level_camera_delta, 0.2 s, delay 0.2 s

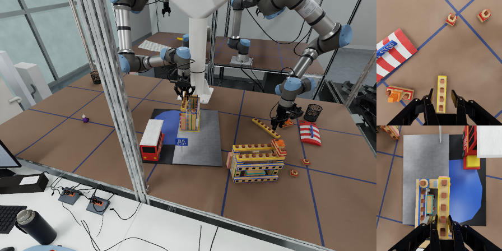R -22 662 1108, 3 100 -1, -100 3 10, 32. L 560 773 946, 0 100 0, -88 0 -48, 54. Camera 842, 0 62 78, 100 0 0

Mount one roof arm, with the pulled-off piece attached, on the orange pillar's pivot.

R499506500500500500468 L500500500500500500499
